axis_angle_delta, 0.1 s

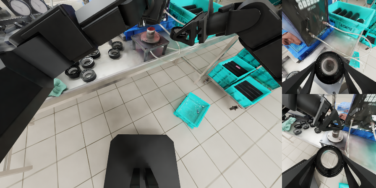R 589 -123 163, 50 70 -51, 81 -59 -1, 67. L 702 -23 169, 71 -35 -61, -43 -90 1, 66. Base. Camera 219 27 343, 49 -1 -87, 1 -100 2

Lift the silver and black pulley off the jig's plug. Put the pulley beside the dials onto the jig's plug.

right position: 0.0 0.0 0.0; gripper: 5.5
left position: 0.1 -0.1 -0.6; rotation: -0.24 0.88 -0.40 0.1; gripper: 5.5
